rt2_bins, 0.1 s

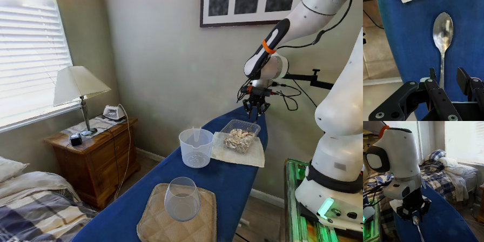R 270 -369 62, 0 0 -100, 99 -16 0, 35. Camera 212 596 438, 42 -81 -41, -89 -46 0

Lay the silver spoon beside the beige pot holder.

0 128 128 125 128 128 128 153
